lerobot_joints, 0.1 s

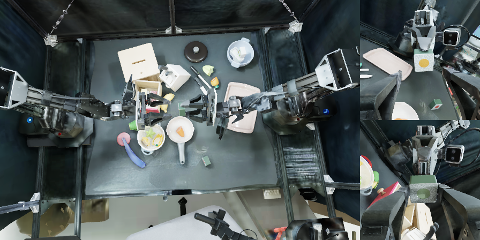R joints 4 -5 55 4 -52 -64, -21 -25 225, -3 100 0, 48 1 88, 36. L joints -5 -6 56 -8 -49 -24, -15 29 224, 2 -100 -1, -87 -2 49, 60. Camera -235 -3 981, 23 -1 -97, -6 -100 -1
{"right_j1.pos": 3.5, "right_j2.pos": -4.9, "right_j3.pos": 55.2, "right_j4.pos": 4.2, "right_j5.pos": -51.8, "right_j6.pos": -64.0, "right_grip.pos": 60, "left_j1.pos": -4.8, "left_j2.pos": -5.5, "left_j3.pos": 55.7, "left_j4.pos": -7.5, "left_j5.pos": -49.5, "left_j6.pos": -24.4, "left_grip.pos": 99}

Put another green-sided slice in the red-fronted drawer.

{"right_j1.pos": 3.4, "right_j2.pos": -4.9, "right_j3.pos": 55.0, "right_j4.pos": 4.0, "right_j5.pos": -52.0, "right_j6.pos": -63.4, "right_grip.pos": 0, "left_j1.pos": -4.8, "left_j2.pos": -5.6, "left_j3.pos": 55.7, "left_j4.pos": -7.3, "left_j5.pos": -49.5, "left_j6.pos": -24.5, "left_grip.pos": 99}
